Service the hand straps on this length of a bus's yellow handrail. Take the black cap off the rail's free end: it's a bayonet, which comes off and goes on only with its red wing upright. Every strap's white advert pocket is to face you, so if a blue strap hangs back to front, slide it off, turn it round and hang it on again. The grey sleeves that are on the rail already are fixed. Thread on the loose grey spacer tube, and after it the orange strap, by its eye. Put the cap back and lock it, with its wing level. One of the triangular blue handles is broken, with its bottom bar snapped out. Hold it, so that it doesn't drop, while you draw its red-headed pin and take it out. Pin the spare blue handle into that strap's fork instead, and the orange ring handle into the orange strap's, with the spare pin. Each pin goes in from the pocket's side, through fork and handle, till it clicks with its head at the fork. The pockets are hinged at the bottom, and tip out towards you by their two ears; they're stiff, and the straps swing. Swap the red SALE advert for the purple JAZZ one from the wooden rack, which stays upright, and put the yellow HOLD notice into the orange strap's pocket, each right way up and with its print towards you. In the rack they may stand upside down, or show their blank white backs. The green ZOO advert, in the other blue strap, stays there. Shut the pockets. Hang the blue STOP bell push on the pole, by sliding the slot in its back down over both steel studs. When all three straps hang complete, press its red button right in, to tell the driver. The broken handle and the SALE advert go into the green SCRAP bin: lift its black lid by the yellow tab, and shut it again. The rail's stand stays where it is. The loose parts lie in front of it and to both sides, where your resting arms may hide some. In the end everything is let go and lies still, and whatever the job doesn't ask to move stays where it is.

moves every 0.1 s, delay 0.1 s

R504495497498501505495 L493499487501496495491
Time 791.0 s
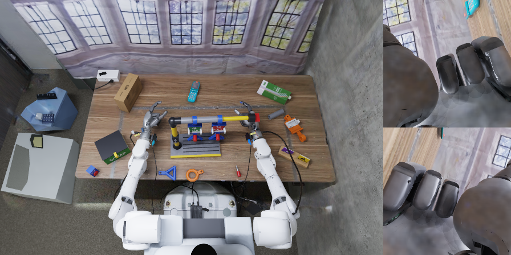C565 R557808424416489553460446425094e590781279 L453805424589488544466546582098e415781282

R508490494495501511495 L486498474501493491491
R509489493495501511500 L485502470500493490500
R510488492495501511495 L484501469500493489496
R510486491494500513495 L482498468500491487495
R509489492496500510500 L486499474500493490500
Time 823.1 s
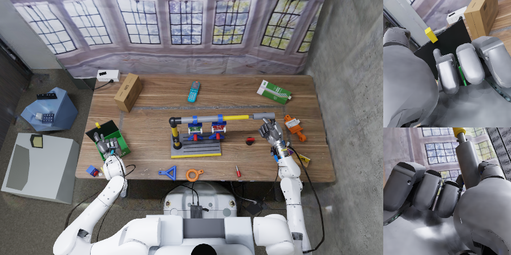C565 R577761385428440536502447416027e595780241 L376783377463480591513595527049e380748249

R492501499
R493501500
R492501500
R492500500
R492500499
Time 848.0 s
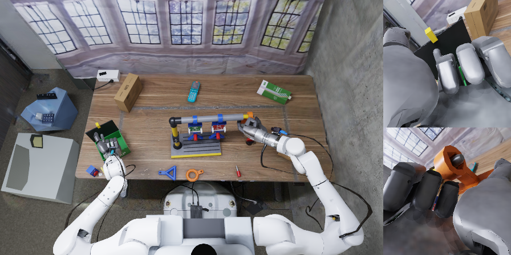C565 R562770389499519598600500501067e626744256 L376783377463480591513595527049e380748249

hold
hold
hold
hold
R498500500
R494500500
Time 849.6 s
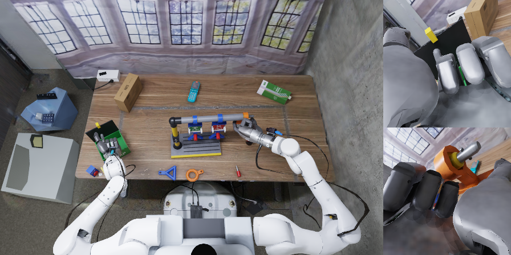C565 R557770388499519598600500501067e626746258 L376783377463480591513595527049e380748249

hold
R499499500500500500522
R499500500500500500522
R500500500500500500517
hold
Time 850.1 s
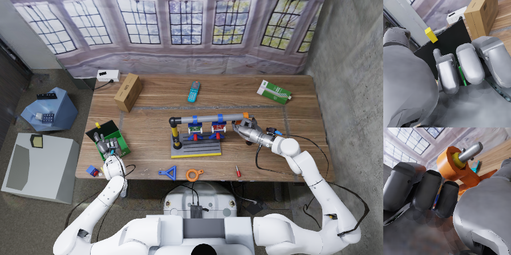C565 R557769388499519598600500501084e626746257 L376783377463480591513595527049e380748249

hold
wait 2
R501499485
R501498470499500501500
R500499472
R501512476494500501496
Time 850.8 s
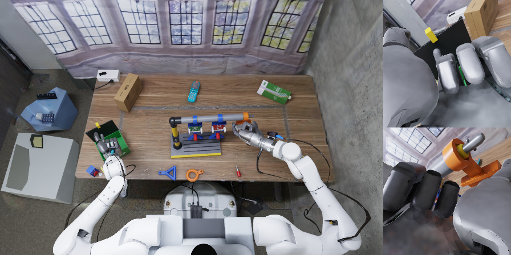C565 R557769382499519598600501501084e625747252 L376783377463480591513595527049e380748249

R502522475490501502500
R501520479492501503500
R502523485492502503494
R503530487490503502494
R503533488490503502500
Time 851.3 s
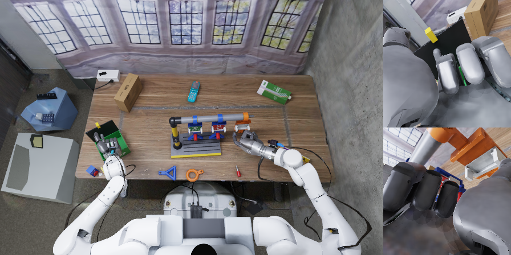C565 R557780372500534594600505498076e624749245 L376783377463480591513595527049e380748249

R506535492490505502495
R508537496490507502494
R509536498490507501500
R509535498491507501495e501500505
R510535499491507501495
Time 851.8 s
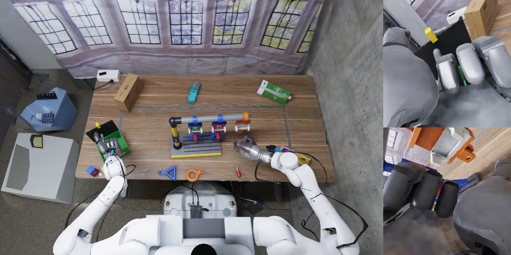C565 R561797370509549587599507486067e623750246 L376783377463480591513595527049e380748249

R510535498491507501500
R512534502492508501495
R513534505492509501495
R512531506493509501500
R513528509493509501500
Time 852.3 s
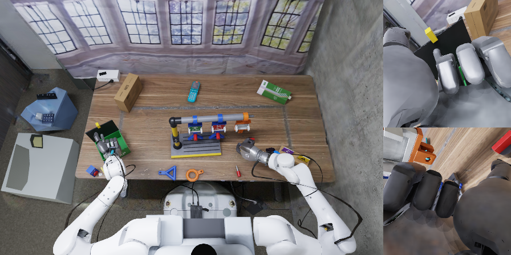C565 R566812370519560578596506473059e622753249 L376783377463480591513595527049e380748249

R514527512493510501500
R514524513494509501500
R507514509497505501500
R505511509498505500500
R504511510497505500500
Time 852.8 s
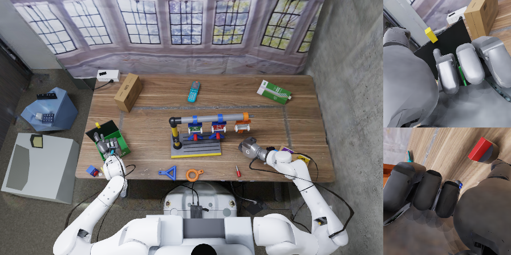C565 R572823374528567569591504459059e620758255 L376783377463480591513595527049e380748249

R502511510497504500500e497504514
R502508510498503500500e498502512
R502507508499503500500
R502506507499503500500
R501506505498502500500
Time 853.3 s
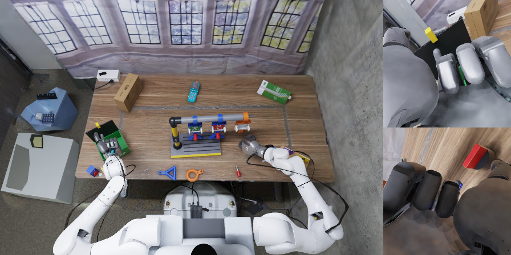C565 R574828379533569564588502453059e618760260 L376783377463480591513595527049e380748249

R501506505498502500500
R502505506499502500500
R501504504
R501503502
hold
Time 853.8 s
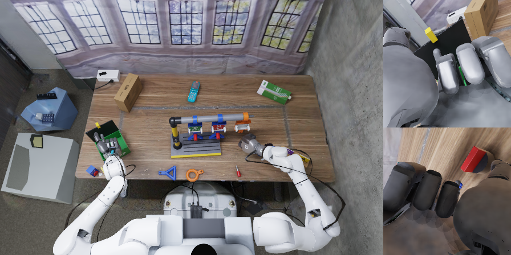C565 R575830381534570562587501451059e617762262 L376783377463480591513595527049e380748249

hold
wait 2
R502506505
R504511509500501500500
R505515510
R504515510
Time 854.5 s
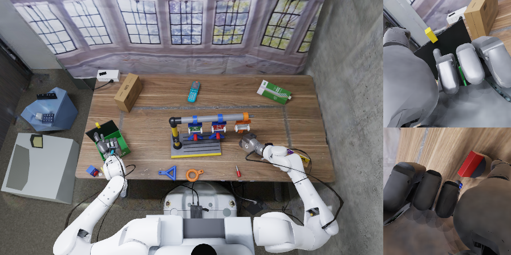C565 R576834383535570562587501450059e616763264 L376783377463480591513595527049e380748249

R505515510
R505513510
R503508507
R501503503500500500460
R500500501500500500460
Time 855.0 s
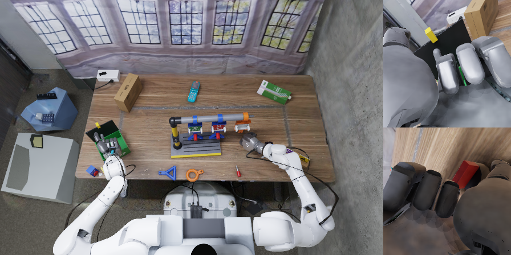C565 R578839387535570562587501450049e615764267 L376783377463480591513595527049e380748249

R499500500500500500464
R500500500500500500465
R500500500500500500465
R500488500
R500475500
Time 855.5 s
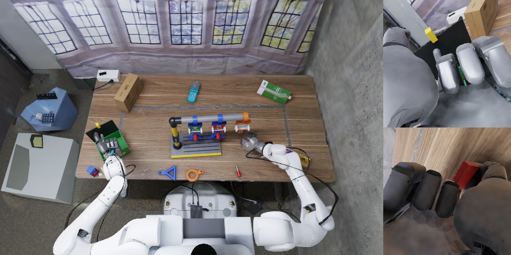C565 R578838386535571561587500450039e615764267 L376783377463480591513595527049e380748249

R501478502
R502490503
hold
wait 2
R511492494496500506490
R522484489492501513490
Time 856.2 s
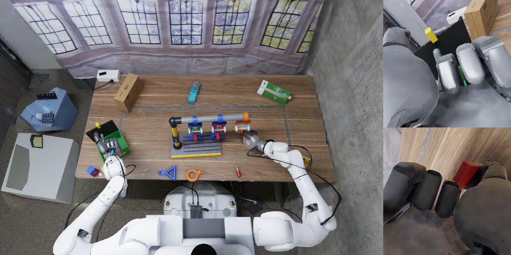C565 R577832385531574560587503451039e617762267 L376783377463480591513595527049e380748249

R530476497494504515490
R525474503496506516490
R516474504497506517490
R513473506498506517490
R509469509500506518490
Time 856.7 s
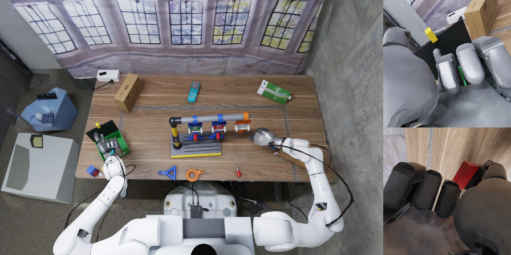C565 R586820384511585552579524444039e620757268 L376783377463480591513595527049e380748249

R506468509501505518490
R502467508501504519490
R500467508501504519490
R499466508502504519490e501498502
R498467507503503519490e501498502
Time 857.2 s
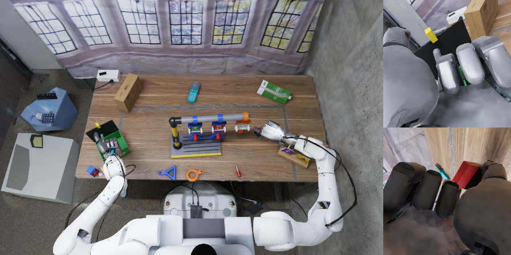C565 R585804388485583554562550440039e619757269 L376783377463480591513595527049e380748249

R498469505502502518490
R497470503502502518490
R495467503503502519490
R495467503503501519490
R496467503503500519490
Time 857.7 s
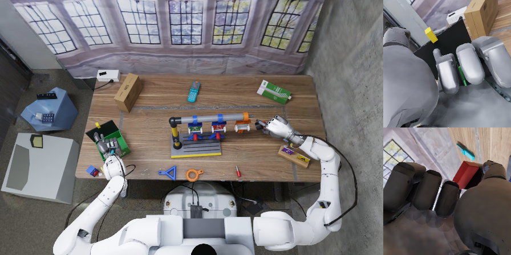C565 R582790389463573557544568441039e618759270 L376783377463480591513595527049e380748249

R497466503504501519490
R498467502504501519490
R499468501503500519490
R498468500503499519490
R495468499504499519490e496505504
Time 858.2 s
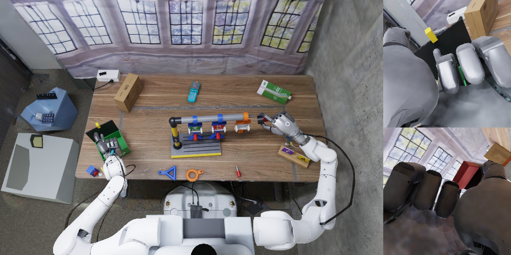C565 R580773389442553561518582446039e615762272 L376783377463480591513595527049e380748249

R487471495503496519490e495505504
R481476492502494517490
R487487495501496510490
R496495499501499504490
hold
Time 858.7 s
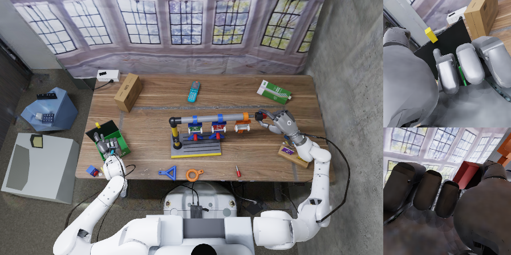C565 R575762387427534559499587450039e613765274 L376783377463480591513595527049e380748249

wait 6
R498500500
R495500501499501499490
R493500500
R492500498
R495500499
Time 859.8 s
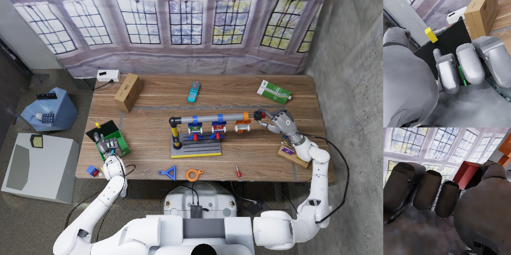C565 R573762387428534560499586450039e612766273 L376783377463480591513595527049e380748249

R494500499
R493500499
R494500498
R495500498
R494499498
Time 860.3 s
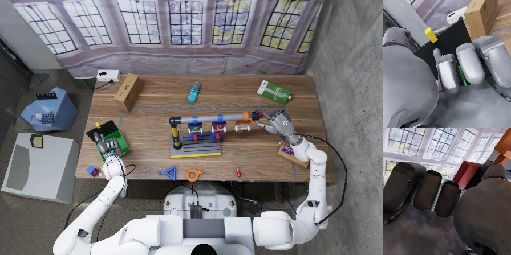C565 R570762387428534560499586450039e611767272 L376783377463480591513595527049e380748249

R494499499
R494500499
R493500499
R494500498
R494500498
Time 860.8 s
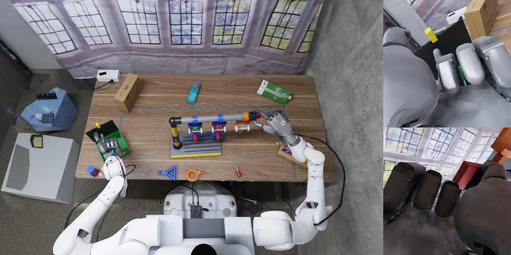C565 R567762387428534560499586450039e611768271 L376783377463480591513595527049e380748249

R494500499
R495499499
R497499499
R498500499
R498500499
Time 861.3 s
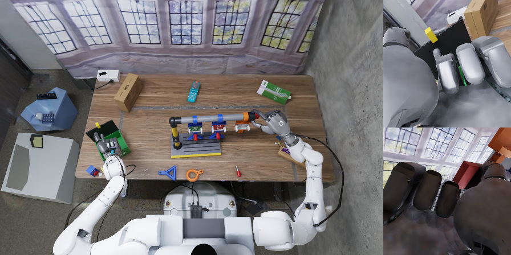C565 R566762387428534560499586450039e611768269 L376783377463480591513595527049e380748249

R498499499
R498499499
R498499499
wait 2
R499500499492500500490
R499500498485500500490
R498500497482499498490
R498500497482499498490
R498500497482499498490
R498501497482499498490
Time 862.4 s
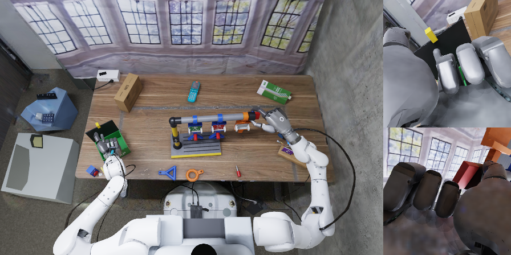C565 R566762387428549548499569427039e615763265 L376783377463480591513595527049e380748249

R498501497482499498490
R498501497482499498490
R498501497482500498490
R498500497482500498490
R498500497481499498490
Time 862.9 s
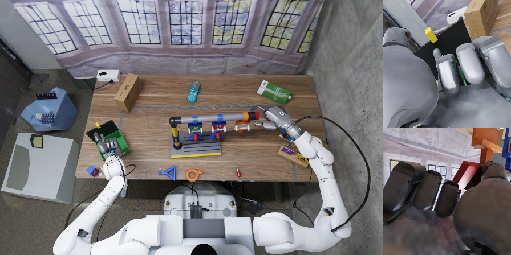C565 R566762387428564527499538408039e623751262 L376783377463480591513595527049e380748249

R498500497481499498490
R498499498482499498490
R498500498482499498490e502492509
R498500498482499498490e500498512
R498498499482499499490
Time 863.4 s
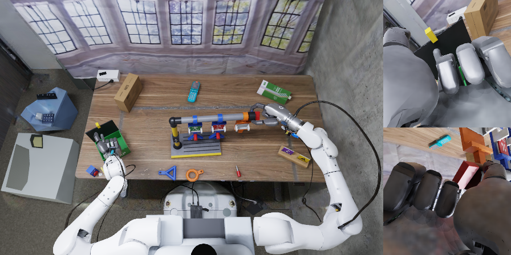C565 R566762386429570506499508400039e627742265 L376783377463480591513595527049e380748249

R498499499482499498490
R498499499482499498490e499496520
R498499499482499498490e496503523
R497498499482499499490
R498498499481499499490
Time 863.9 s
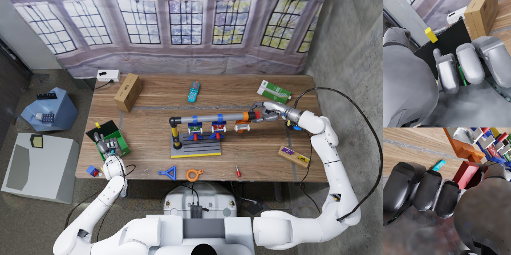C565 R566762386430568481499472404039e626739275 L376783377463480591513595527049e380748249

R498499499481499499490
R498498500481499499490e493497531
R498499499481499499490e491496532
R498498500489499500522
R498499500497499500522
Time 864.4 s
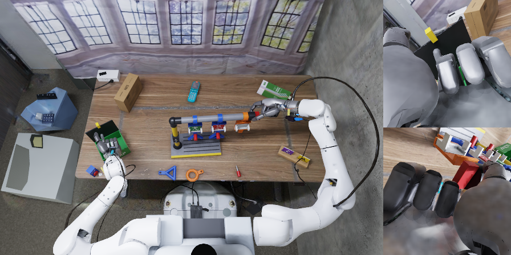C565 R566761385430560461499445417039e624736287 L376783377463480591513595527049e380748249

R498500500500499500517
hold
hold
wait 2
R509494504
R516487509
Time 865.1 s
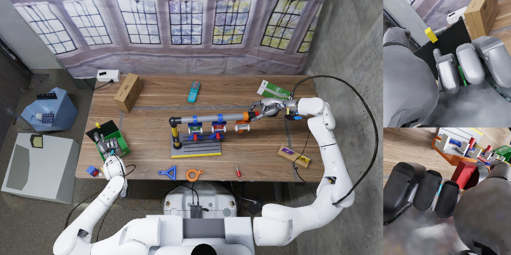C565 R566761385431560459501444417055e624735289 L376783377463480591513595527049e380748249

R520481513
R519480514e499484513
R511487509e500487507
R505495504
hold
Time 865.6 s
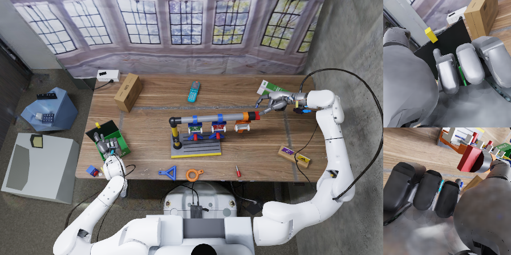C565 R573755390431560460500445416055e623732293 L376783377463480591513595527049e381748249

hold
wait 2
R500497504503500496500 L513508500501503498500
R499494507506500492500 L527515501501506496500
R496489509508499490500 L535521500501507495500
R497492505505499494500 L521513499501504497500
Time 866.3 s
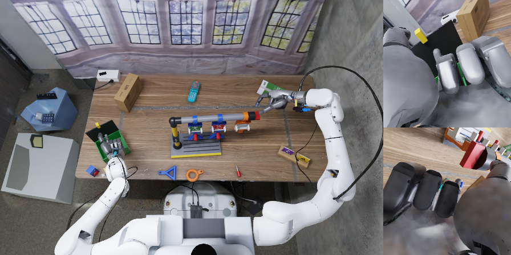C565 R573753392437569464495450413055e623730293 L384787378468479592518594528049e382750248

R497492505506499494500e504487498 L521513499500504497495e501502498
R498494507507500491500e504486497 L528514500501506496495e502504498
R497491507508499489500 L535519500501508496500
R497494504505499494500 L521512499501504497500
R496495504505499494500 L521513498500504496500
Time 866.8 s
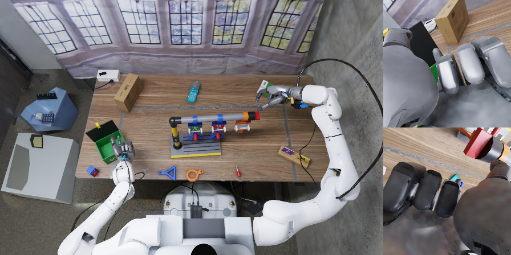C565 R572750395447579471490460409055e624726293 L396793377475480595526593527045e383753246

R497496507507499491500 L528513499501505496500
R495493508509499490500 L535518498501507495500
R496495504505499494500 L523512499500504496500
R496497503505499494496 L522511498499504496495
R496498506507499491500 L528512499500505495495
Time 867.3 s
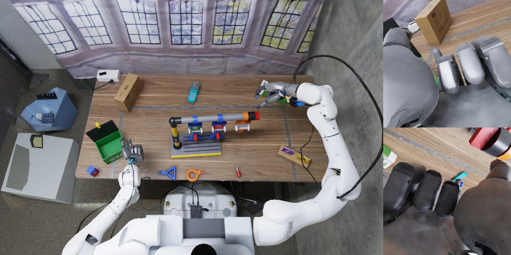C565 R572749398457588479486470405055e624724294 L407798377481480596533591526043e385756245

R494497507508498489500 L536517497500507494500
R495497504504499494500 L522511498500504496500
R493498503505499494500 L521510497499504496500e507509495
R494500506507499491500 L528511497500505494500
R492500506508498490500 L535515495499506493500
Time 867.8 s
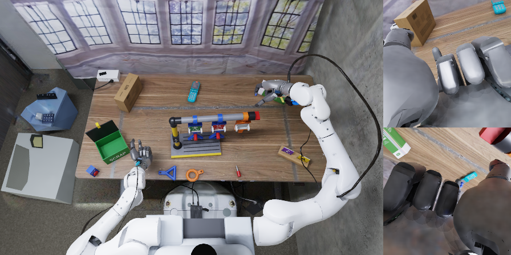C565 R571748401472595488484483403053e624723294 L420804376488481597542588523039e388760244

R493499503504499494500 L521510497499503496500
R492500503505498494500 L522508497500503495500
R493500505507498492500 L529509496500504493500
R490501505508498491500 L536513493499506492500
R493501503505499494500 L522508496500504496500
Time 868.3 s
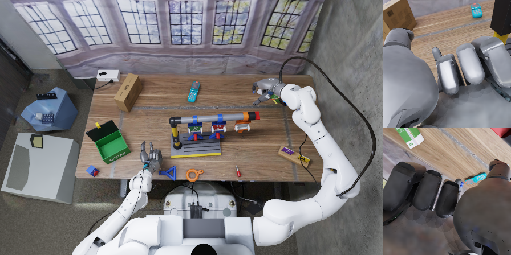C565 R569749404486599498484496401053e624723295 L434809373494483598553583518039e391764242

R491501502505498494500 L521507495499503496494
R492500505507499492500 L528508494499504494494
R488500505509498491500 L537510492499505492500
R490501502505498495500 L523506495500503495500
R490501501505498495495 L523506494499503495500
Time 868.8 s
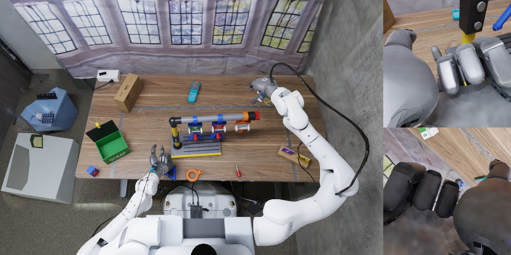C565 R566749407500600510486510401053e623724296 L448813370499484599562577513033e395767241

R491500504508498493495 L529507493499504493500
R487500503510497492500 L537510491499505492500e513512494
R491502501505498495500 L522507495499503495500e510509496
R490503500505498496500 L522505495499502495500
R491500503509499494500 L529503495500503493500
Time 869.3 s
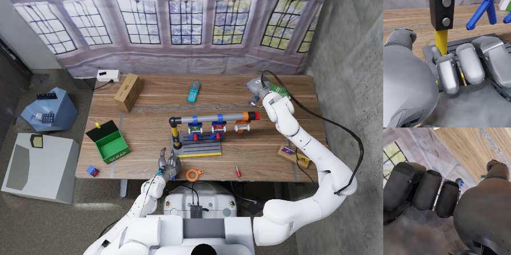C565 R563748409512597523490524403048e623726297 L460816367503486599570571508033e399771239

R487501501510498493500 L538504493500505491500
R489504499505498496500 L523504495500503495500
R489503499505498496500 L523502500500502495500
R490499502509498494500 L530501504501503493500
R486500500510497494500e497516499 L537499504502505492500
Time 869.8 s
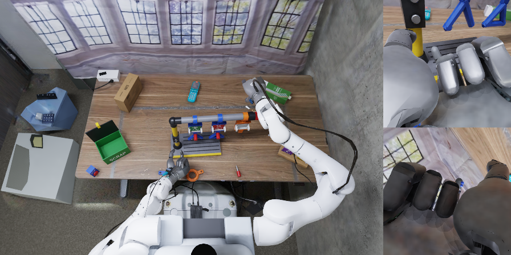C565 R560746411522590538495540408048e622729297 L475817366508484598578562504033e403775241

R486502499510497495500e497518498 L533502513503505495500
R486502498511497495500 L529504522504504497500
R487501498511498495500 L526504525504504498500
R484502497512497494495 L516502515502503498500
R481500496515496494495 L505500506
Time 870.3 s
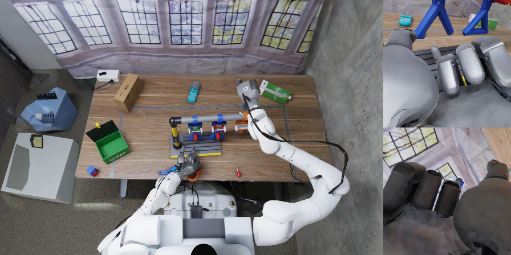C565 R555744412529578555502557418047e621735296 L488818373514479597582557501033e408780248

R480501493516496494500 L501500501
R480503490516496494500
R480503486515495493500
R481503483515495493500
R482502480515494493500
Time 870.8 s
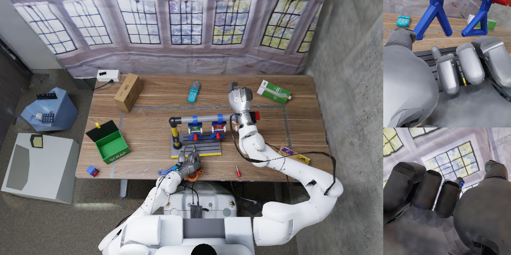C565 R547740409534551579516579441043e620743293 L489818373514479597582557501033e409781249

R482503477514494493500
R483503473514494492495
R483503471513493491495
R483505470512492491500
R483504468512492490500e505506478
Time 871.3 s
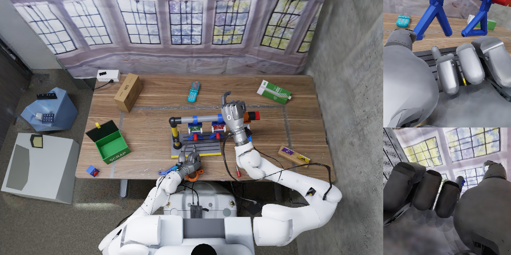C565 R538737397530521593535588468038e620748286 L489818373514479597582557501033e409781249

R490506479506495494500e503506484
R491508480505495494500
R485503473509493492500
R487506477506494493500
R487513479503494493500
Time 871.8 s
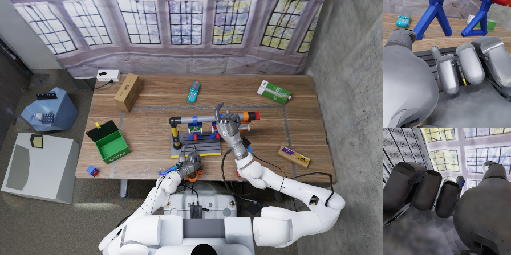C565 R531737384521502598550586487038e622749279 L489818373514479597582557501033e409781249

R482512474505493491500
R481514473505493491500
R481520477501492492500
R481524480499492492500
R480526480499492492500e501503489
